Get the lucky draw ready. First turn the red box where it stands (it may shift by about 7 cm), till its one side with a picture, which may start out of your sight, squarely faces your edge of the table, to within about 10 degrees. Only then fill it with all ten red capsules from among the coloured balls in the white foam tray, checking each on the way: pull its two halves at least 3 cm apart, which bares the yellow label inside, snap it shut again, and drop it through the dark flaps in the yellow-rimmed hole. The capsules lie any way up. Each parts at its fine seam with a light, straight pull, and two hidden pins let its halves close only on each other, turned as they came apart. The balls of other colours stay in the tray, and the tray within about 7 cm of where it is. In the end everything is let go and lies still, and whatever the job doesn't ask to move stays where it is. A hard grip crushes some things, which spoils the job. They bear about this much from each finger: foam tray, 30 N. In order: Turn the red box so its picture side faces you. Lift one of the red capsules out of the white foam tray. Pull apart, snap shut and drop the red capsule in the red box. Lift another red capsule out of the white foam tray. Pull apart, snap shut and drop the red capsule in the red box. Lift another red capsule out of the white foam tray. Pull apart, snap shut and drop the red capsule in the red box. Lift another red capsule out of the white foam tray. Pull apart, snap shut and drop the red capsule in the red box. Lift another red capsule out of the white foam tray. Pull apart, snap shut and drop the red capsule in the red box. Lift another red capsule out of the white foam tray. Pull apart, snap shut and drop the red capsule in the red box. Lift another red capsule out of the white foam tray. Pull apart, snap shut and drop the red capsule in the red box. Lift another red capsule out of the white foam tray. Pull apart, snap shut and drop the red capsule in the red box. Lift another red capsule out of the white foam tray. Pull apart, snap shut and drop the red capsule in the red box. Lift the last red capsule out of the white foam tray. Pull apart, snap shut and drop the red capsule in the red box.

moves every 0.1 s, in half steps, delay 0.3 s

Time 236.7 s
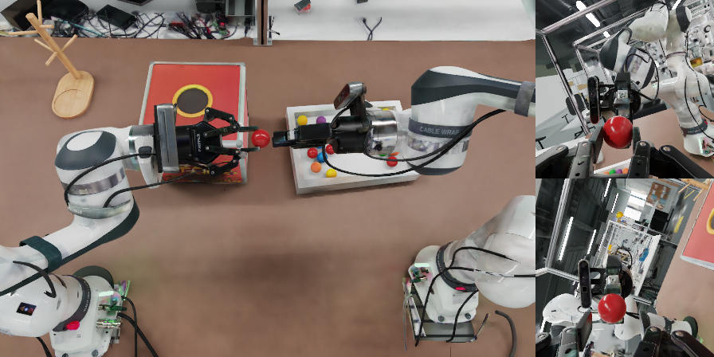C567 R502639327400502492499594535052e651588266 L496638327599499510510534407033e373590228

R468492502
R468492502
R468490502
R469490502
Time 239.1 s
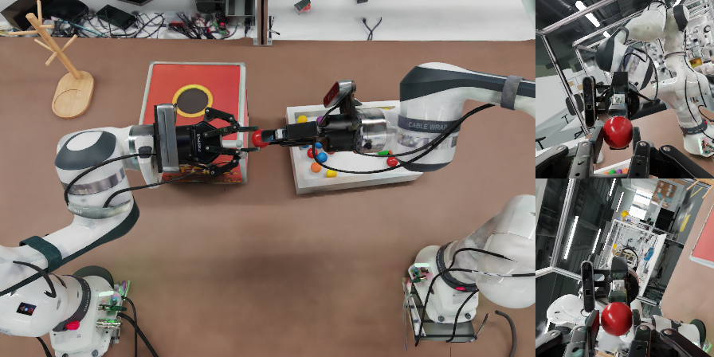C567 R497637327400499490496594535035e647586269 L497638327599500510510534407033e373590228

R502502500500500498466
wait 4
R509502504500504498490 L493502504499496502490
R516500506501506496490 L484502504499492504490
R521500511501510496490 L479502507500490506490
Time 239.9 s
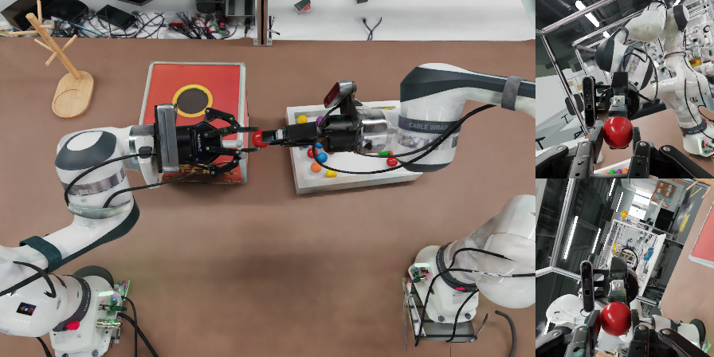C567 R497637327400499490496594535034e648586269 L497638327599500510510534407033e373590228

R526500512500512494490 L471502507500488506490
R528500512500512494490 L465502507500486506490
R523496509499510496490 L467498498500488506490
R516496506499508496490 L469496493501490504490
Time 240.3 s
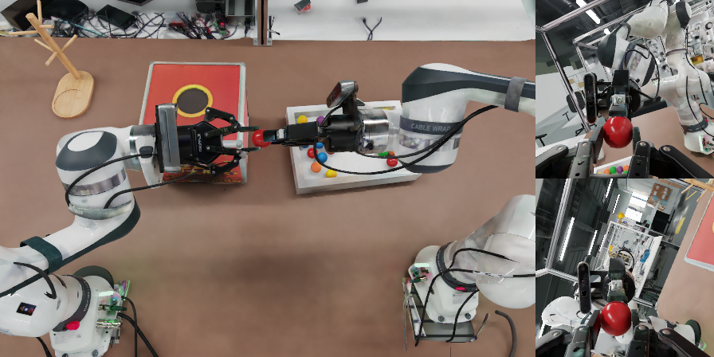C567 R499638328400502493500594535034e649587268 L496638328599502512511534407033e373590228

R510500506500506498490 L473496490501494504490
R506500507498506499490 L474498488
R504502507 L477500489500498502490e495516464
R504500509 L477500491e496516468
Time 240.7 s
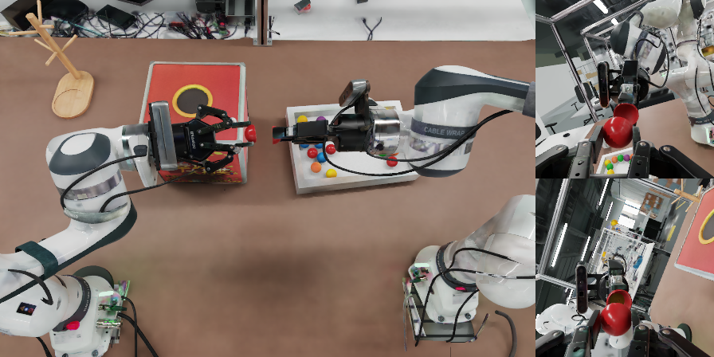C567 R503638330400505499504593536034e653588265 L493639331598505519516534407033e372591224

R504500509 L477500491
R502498510 L482500488
R501496510 L488498485
R498494509 L492496484
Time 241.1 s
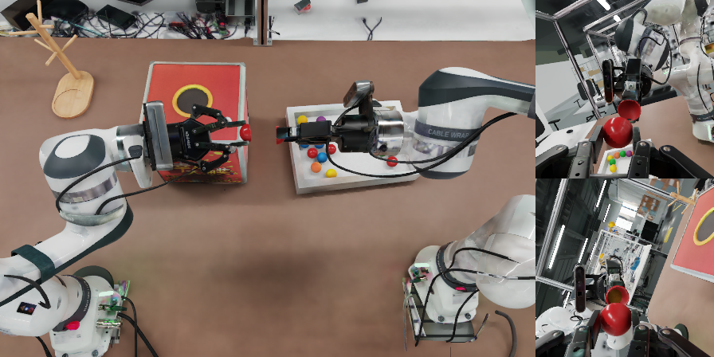C567 R505639330400506500506593536034e655589264 L490639331598506521517534408033e372592222

R498494509 L494496483
R496494507 L496496483
R495494503 L496496483
R494494500 L497496486
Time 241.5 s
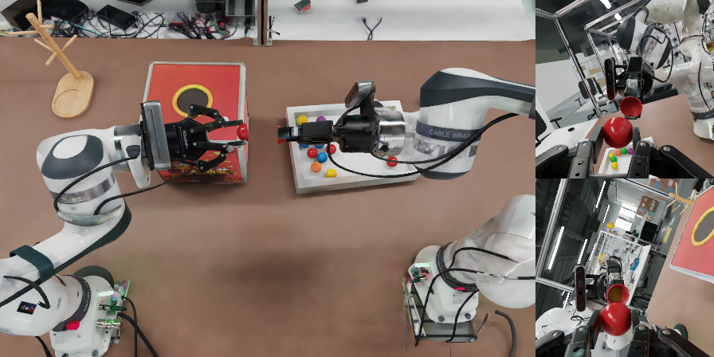C567 R506639331400506501506593535034e655589264 L489640332597507521518534408033e372592221

R493496498 L498498490
R494498500 L499498496
R494498500
R494498501
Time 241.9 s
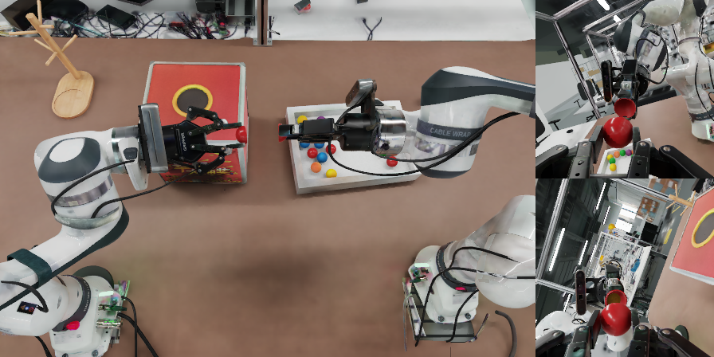C567 R506639332400506501506594535034e655589263 L488639330598506520517535408033e371593219

R495498503 L503502503
R497500503 L503502503
R497502505 L503502503
R497502503 L503502503
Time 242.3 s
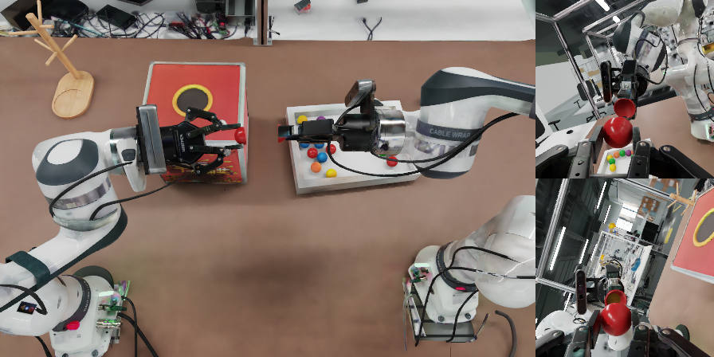C567 R506639331400505501505594535034e654589263 L488639329598506520517535408033e371594218

R497502503 L503502503
R497502503 L503502503
R497504503 L503502503
R497504503 L503502503
R485500491500494502490 L517496494501506496490
R475496482500486508490 L530492486500514492490
R465494476499482511490 L540492486501516489490
R457496478501482510490 L547494490501516489490
R465502490501488506490 L540498502502510491490
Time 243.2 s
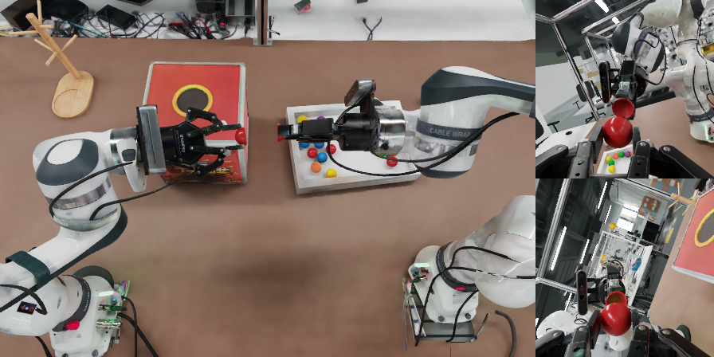C567 R505638331400504499504594535034e654589263 L489638328598505519516535407033e371594219

R473504499503494503490 L534498512503506495490
R482504502504496501490 L526500514
R490502501507498502490 L520498514
R493500498507498502490 L515498511e517496510
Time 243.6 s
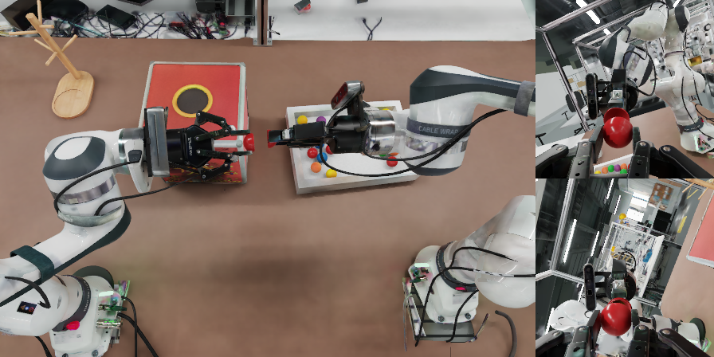C567 R500637327400500492497595533034e650587266 L493638325599501511510533406033e372592222

R497500497507498502490 L513498509e516498506
R497500497507498502490 L510498508
R497502497507498502490 L508496508
R497502497506498500490 L508494506
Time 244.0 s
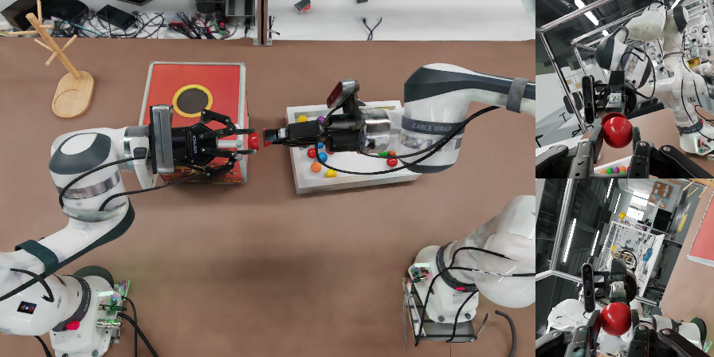C567 R499637327400500491497595532034e648587267 L495638326600501510509533406033e373591225

L506496507
L505498505
L503500505
L501502504
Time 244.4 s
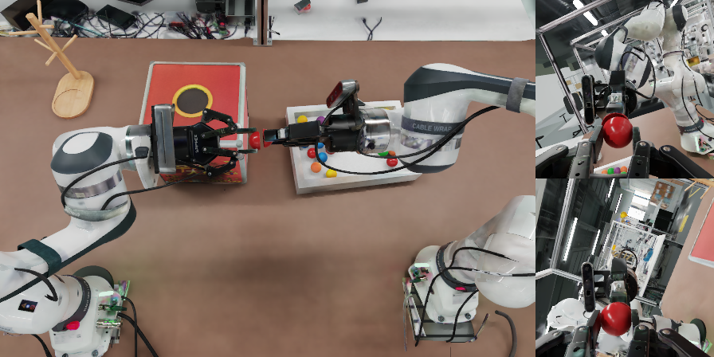C567 R499637327400499491496594534034e648587267 L495637326600501509509535407033e375591225

hold
hold
hold
hold
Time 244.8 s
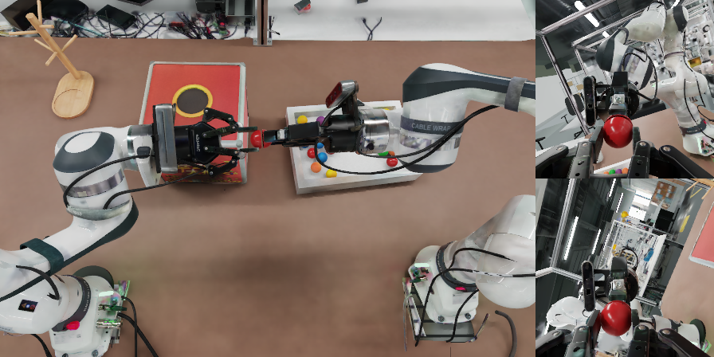C567 R498637327400499491496594535034e648587268 L496637327600500510509535407033e375591225

L500500500
L502500500
R493498496 L507498496
R487498491500498500490 L515498494500502498490
R483498490 L519498493
R480498486500496500490 L522498490
R480498486 L522498490
R480498486 L520498491e511500503
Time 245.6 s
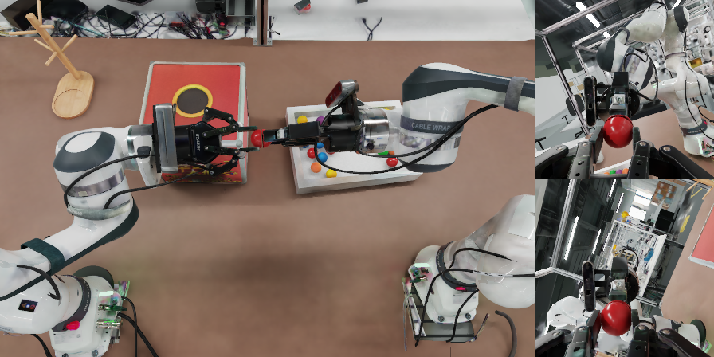C567 R498637327400499491496594535034e648587268 L496637327599499510510534407033e375591226

R483498490 L517500494e511498503
R483498490 L517500494
R482496488 L516498492
R482496486 L516496492
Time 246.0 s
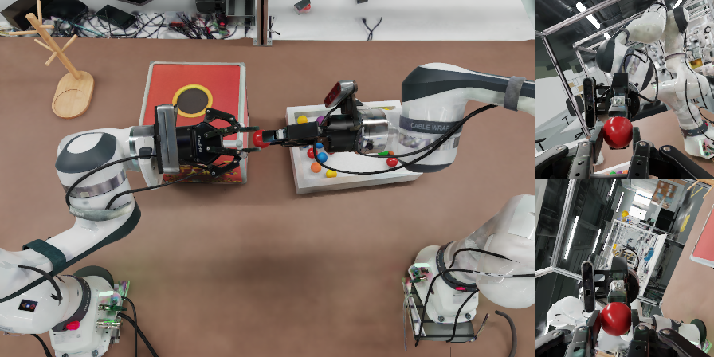C567 R498637327400499490496594535034e648586269 L497637327599499510510535407033e375591226

R482494486 L516496490
R482494486 L516496490
R482494486 L516496490
R482494486 L516496490
R482494486 L516496490
R482494486 L516496490
R482494486 L516496490
R482494486500496502516 L516496490
R482494486500496502516 L516496490
R482494486500496502516 L516496490
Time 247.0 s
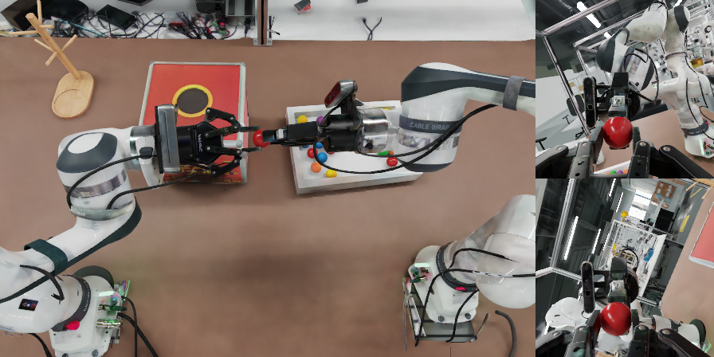C567 R498637327400499491496594535034e648586269 L497637327599499511510535407033e376591226

R484496487500498500512 L515496492
R493502496 L504498499
R501506504 L495500505
R506504509 L493502506
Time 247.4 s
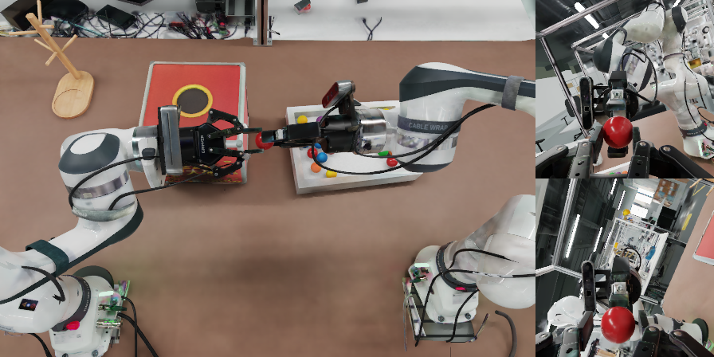C567 R496636325401499489495594535050e647586269 L499637325600499509509535407033e376591226

R509502510 L495500503
R509500510 L496500501
R508500508 L496500499
R507498504 L496500499
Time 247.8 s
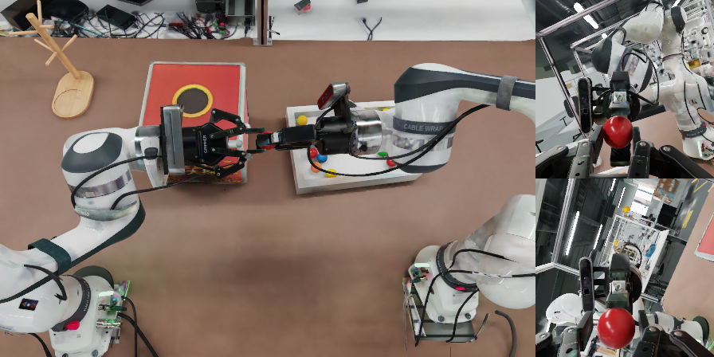C567 R495636324401499488495594535050e646586270 L500637326600499509509535407033e377590226

R521500501 L487500499
R533500500 L481500497
R564512507503496497500 L458504506498500507490
R591520510508492492500 L439510513495500512490
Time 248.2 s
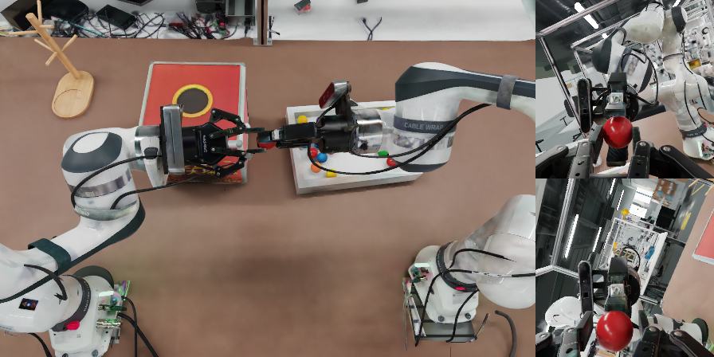C567 R495636326401499489496594534050e646586270 L499637326600499509509535407033e377590226

R610550526519480479500 L418518542488498528490
R616572534525470469500 L403524566486494541490
R611600546533462459500 L395528591480490552490
R601620555537458451500 L396526609478488559490
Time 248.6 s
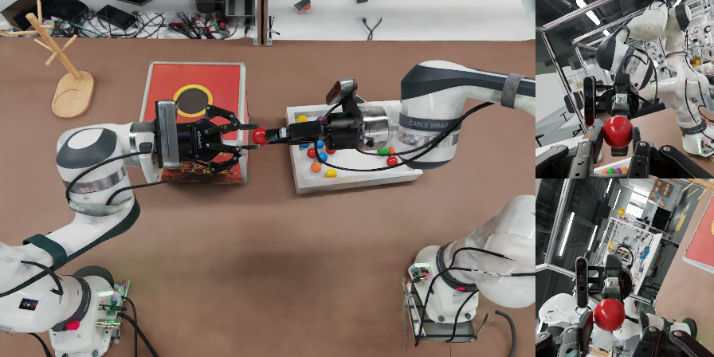C567 R501640330401504489499592539050e647586269 L495638329599502510509532406033e376590227

R589636560538456445500 L400528616476488562490
R577644569539456441500 L404534626476488562490
R569648577539454441500 L411548630479488555490
R568650582541454440500 L417558635478490551490
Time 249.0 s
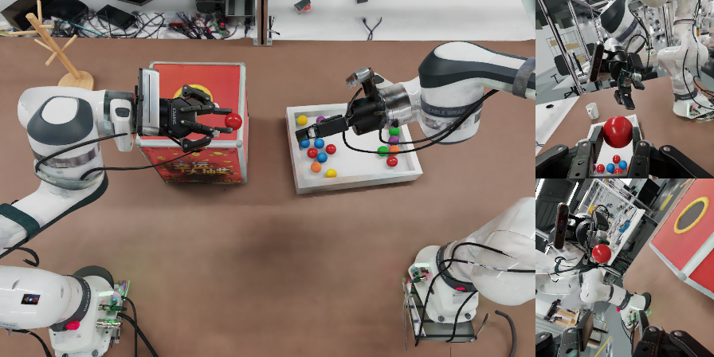C567 R518655338407529477510581558050e648586269 L480644342595529512505522403033e378590229

R571652585542452440500 L419568636479492547490
R576652586542452440500 L423572635478494545490
R578650587544452439500 L432572629482496542490
R578650587546452439500 L438570621481496540490
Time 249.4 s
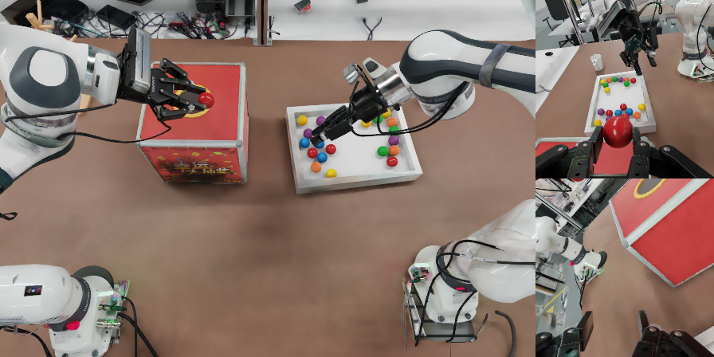C567 R530676349427561470519560578050e639585277 L463650360581557513507512401033e381587239

R577648586547452441500 L458570593485498531490
R579646585547452441500 L474570569489498523490
R577644584543454444500 L491572539494500518490
R576644582541456444500 L501574518498500515490
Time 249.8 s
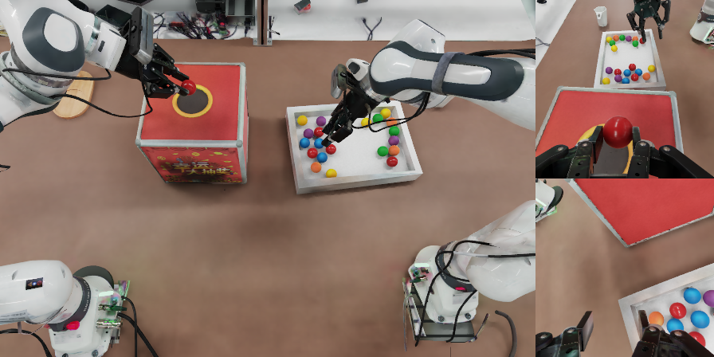C567 R543698362457587476514533593050e629585288 L450661378566574509510503401033e380585258

R562634565532468455500 L505558505499502513490
R547626548524478465500 L504546499501502510490
R529598526513488478500 L501528498501502510490
R519574512507494486500 L499518496502502508490
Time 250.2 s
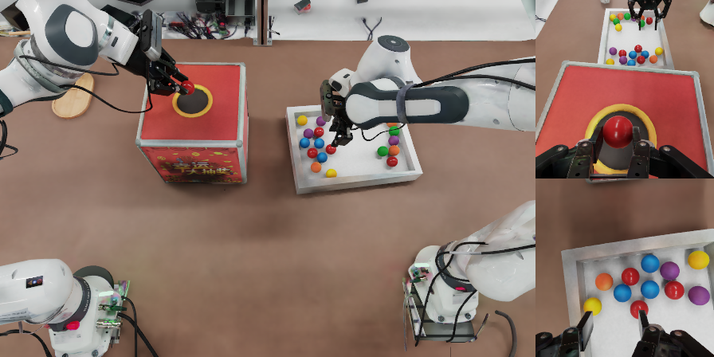C567 R554719374487599493497507600050e620588297 L448672385561579506511499401033e379586270

R513540503502498491500 L499510496502502508490
R508518500502500493500 L499508496504502507490
R508504500502500493500 L499508496504502507490
R508500500502500493500 L499508496504502507490
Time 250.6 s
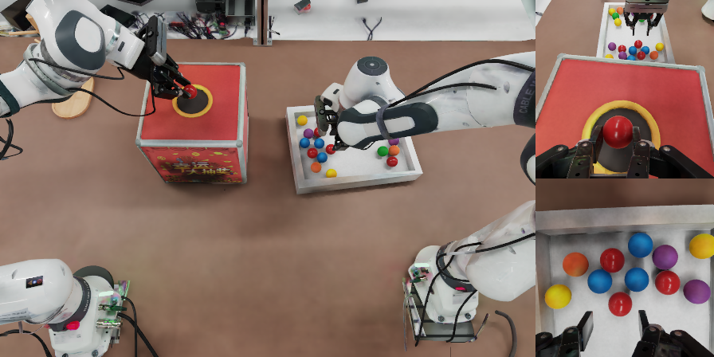C567 R558734379497600499490500600050e613592305 L448676385560580505511498401033e378587273

R508500498500500494500 L500506494501502506490
R508500498500500494500 L499504496
R506500499 L499502496
R505500497
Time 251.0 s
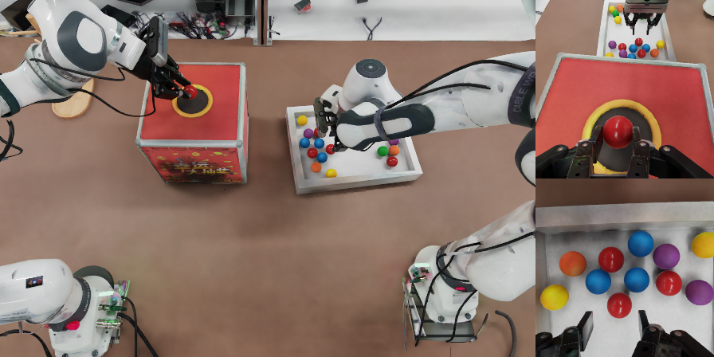C567 R558735379497600500490500600050e612592306 L448676385558581505510499401033e378587273

R503500497
R503500497
hold
hold
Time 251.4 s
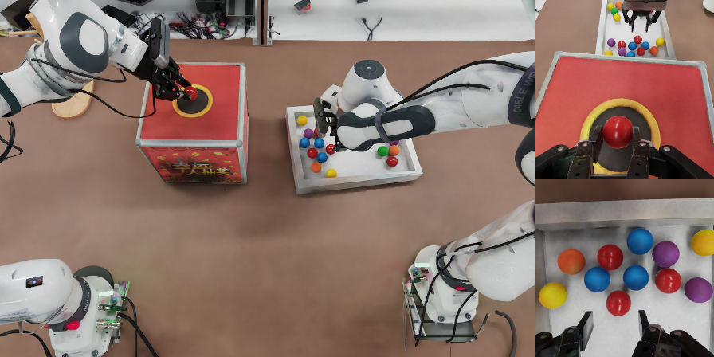C567 R559735379499600500490500600050e612592306 L448677385557582505510500400033e379587272

hold
hold
hold
hold
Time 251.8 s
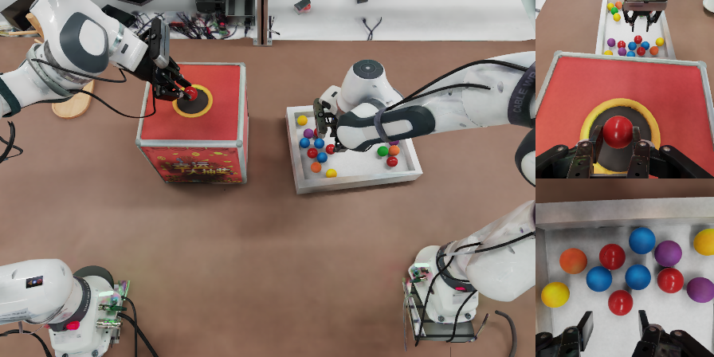C567 R559735379500600500490500600050e612592306 L448677385557582505510500400033e379587272

hold
R500510500 L498498499500500500518
R499518502 L498498499500500500518
R499536502 L498498499500500500518
